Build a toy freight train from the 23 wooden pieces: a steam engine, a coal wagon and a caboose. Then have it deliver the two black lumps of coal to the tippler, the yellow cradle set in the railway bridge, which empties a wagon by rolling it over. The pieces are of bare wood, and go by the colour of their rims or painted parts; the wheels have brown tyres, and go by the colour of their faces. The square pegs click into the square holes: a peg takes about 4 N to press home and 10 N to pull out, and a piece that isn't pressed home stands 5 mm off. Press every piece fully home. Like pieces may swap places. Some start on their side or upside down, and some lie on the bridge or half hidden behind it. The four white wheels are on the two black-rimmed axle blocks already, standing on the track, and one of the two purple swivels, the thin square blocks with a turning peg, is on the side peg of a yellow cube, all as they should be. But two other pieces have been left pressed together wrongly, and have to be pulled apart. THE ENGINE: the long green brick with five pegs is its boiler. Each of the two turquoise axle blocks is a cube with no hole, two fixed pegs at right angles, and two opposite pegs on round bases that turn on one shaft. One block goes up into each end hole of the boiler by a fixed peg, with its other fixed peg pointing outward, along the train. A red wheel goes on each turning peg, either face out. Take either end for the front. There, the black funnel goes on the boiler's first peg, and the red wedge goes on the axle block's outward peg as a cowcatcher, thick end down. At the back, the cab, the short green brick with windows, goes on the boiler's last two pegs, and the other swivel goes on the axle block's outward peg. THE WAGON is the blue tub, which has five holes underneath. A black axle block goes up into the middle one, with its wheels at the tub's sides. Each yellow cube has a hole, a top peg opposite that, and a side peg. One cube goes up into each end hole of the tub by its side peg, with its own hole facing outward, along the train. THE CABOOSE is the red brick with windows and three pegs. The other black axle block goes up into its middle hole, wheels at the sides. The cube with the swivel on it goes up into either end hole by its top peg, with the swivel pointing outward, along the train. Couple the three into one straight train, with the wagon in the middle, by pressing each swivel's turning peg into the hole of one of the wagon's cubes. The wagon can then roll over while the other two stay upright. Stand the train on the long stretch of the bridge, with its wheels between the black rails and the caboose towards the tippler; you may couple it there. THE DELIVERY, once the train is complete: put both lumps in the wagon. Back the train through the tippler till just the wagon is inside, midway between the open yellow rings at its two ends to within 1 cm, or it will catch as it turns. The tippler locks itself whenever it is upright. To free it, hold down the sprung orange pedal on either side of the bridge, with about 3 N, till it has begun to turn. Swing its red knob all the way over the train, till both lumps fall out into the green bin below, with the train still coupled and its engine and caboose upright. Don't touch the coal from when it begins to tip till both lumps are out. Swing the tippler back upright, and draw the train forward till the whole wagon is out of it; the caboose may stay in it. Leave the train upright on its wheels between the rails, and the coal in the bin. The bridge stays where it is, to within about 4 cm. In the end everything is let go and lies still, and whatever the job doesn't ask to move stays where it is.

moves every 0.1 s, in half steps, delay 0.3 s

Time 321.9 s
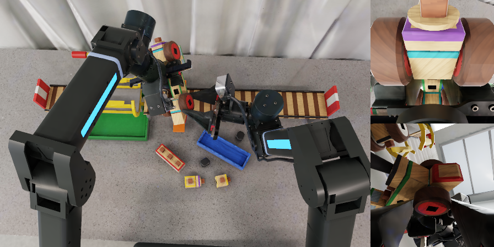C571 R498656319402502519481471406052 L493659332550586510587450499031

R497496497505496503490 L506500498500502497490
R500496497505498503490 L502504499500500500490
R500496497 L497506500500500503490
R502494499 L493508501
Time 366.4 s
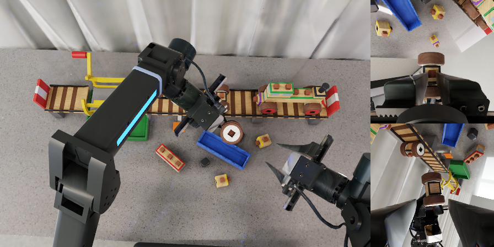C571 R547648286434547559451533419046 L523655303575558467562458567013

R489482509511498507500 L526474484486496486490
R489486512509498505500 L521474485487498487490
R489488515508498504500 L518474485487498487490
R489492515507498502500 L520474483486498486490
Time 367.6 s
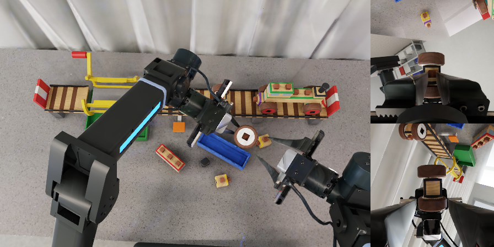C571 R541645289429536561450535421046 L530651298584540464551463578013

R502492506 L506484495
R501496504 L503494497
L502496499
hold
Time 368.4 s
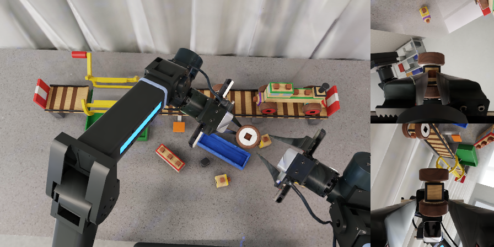C571 R542645290430535562450537422046 L531649297585538463550463578013

R483512511
R487508513
R487504513
R486506512
R488504510501500502500
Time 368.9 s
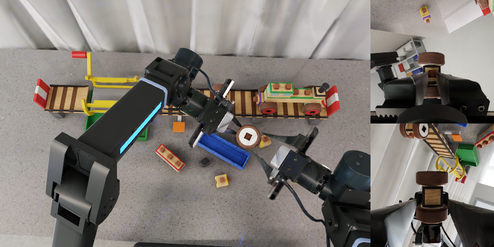C571 R539646292430534562449536422046 L531649297585538463550463578013

R492504509
R494504508
R491504508
R492502506
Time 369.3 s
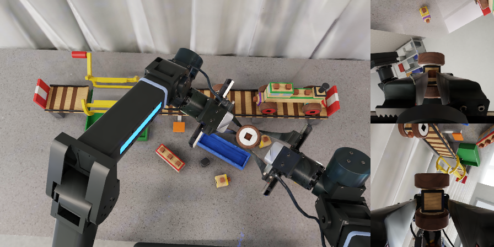C571 R536647294429534562449536422046 L531649297585538463550463578013

R495500504
hold
R498502501500500500460
R500502500500500500460
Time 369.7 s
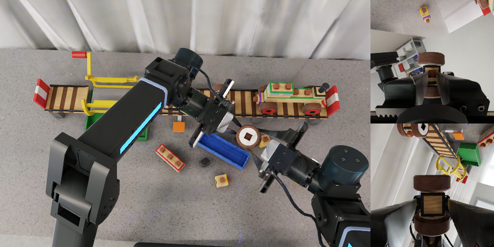C571 R535648295429534562449536422046 L531649297585538463550463578013

R500500500500500500468
R500500500500500500469
R500500500500500500469
R500500500500500500469
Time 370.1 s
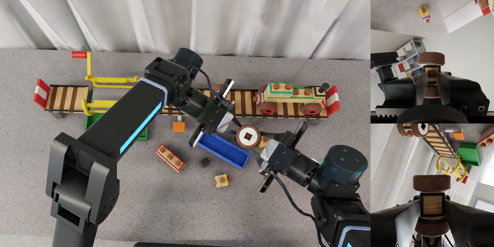C571 R535648295429534562449536422032 L531649297585538463550463578013

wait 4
L500500500500500500515
L500500500500500500515
L500500500500500500512
hold
L482496507
L467490514
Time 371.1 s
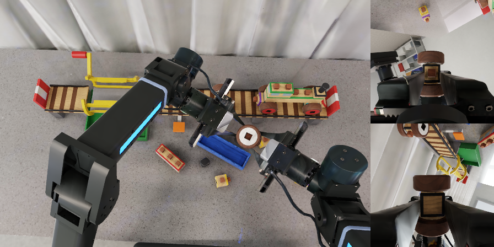C571 R535648295429534562449536422032 L531648297585537463550463578026

L457490517498498504500
L453496518495496507500
L462504511489492515500
L470512504484490521500
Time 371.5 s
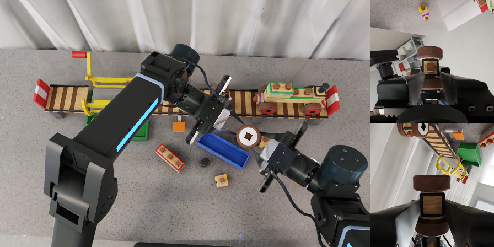C571 R535648295429534562449536422032 L529646298585537463550462578026

L477520501480486529520
L480520501477482532520
L482522500474480535512
L484526500474480535500
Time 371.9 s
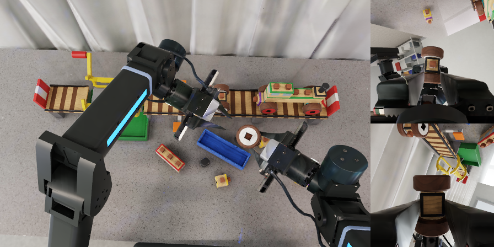C571 R535648295429534562449536422032 L523645300585539464549470582026

L483526498474480537500
L485526497474480537500
L482524497475478536500
L483522498477476532500
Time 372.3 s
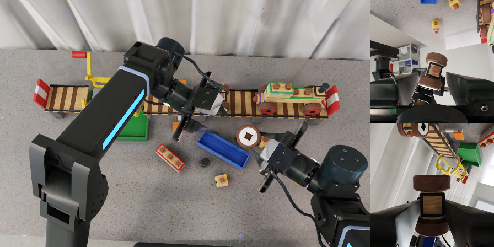C571 R535648295429534562449536422032 L520647300580550466542495591046

L480524501480472529500
L480528504483468527500
L478528508488464526500
L478528511488462523500
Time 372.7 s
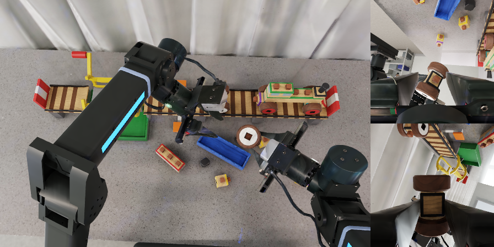C571 R535648295429534562449536422032 L518649299574559467530515594046

L477528514489460522500
L475530513489460522500
L474528516492460522500
L474526516492458522500
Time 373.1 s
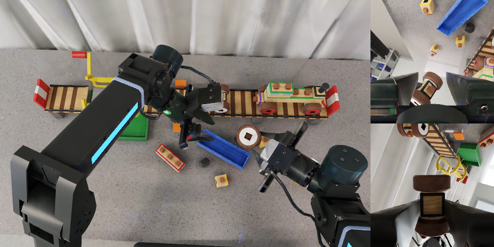C571 R535648295429534562449536422032 L514653298570567476504530595046

L482520515497472515500
L483518514497476513500
L483518511496476514500
L481518511496474517500
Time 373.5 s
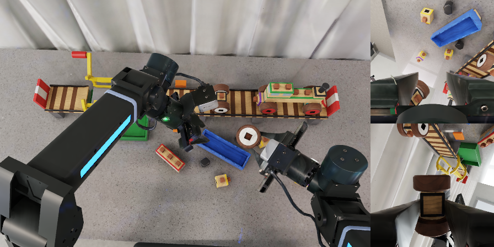C571 R535648295429534562449536422032 L510657298566574486479536591046

L483518511497476515500
L485518510499476514500
L483518511499476514500
L485514513499480511500
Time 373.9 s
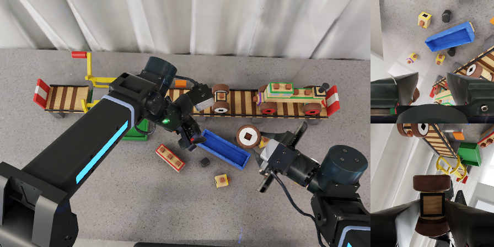C571 R535648295429534562449536422032 L508659298563577491465539585046

L490510513501488507500
L493508511504494505500
L495506509505498503500
L495506509505498503500
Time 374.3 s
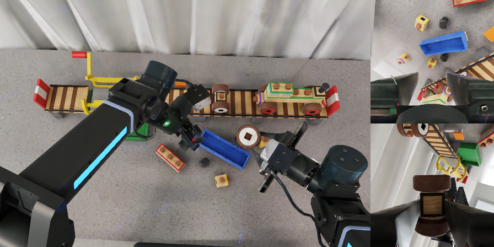C571 R535648295429534562449536422032 L506661298558581495452539578046

L495504509505498503500
L495504509505500503500
L495504507
L498502504
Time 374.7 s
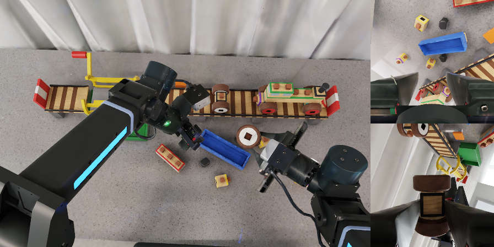C571 R535648295429534562449536422032 L506662299558582496450539577046

L498502504
hold
hold
L491508502495486507500
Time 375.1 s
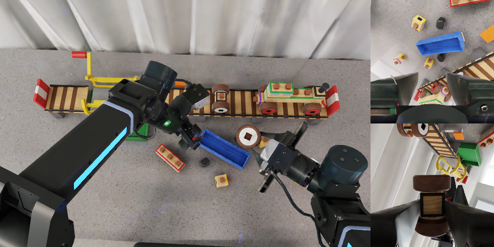C571 R535648295429534562449536422032 L506662299557582498449537578046

L484516503492470515500
L477522501487460519500
L480520501487460519500
L478518502487460519500
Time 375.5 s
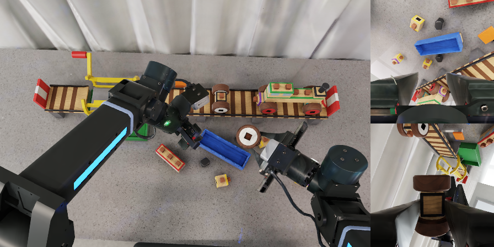C571 R535648295429534562449536422032 L505663300555584499445537575046

L480518501487458519500
L479520499487458519500
L479520499487458519500
L476520499487458519500
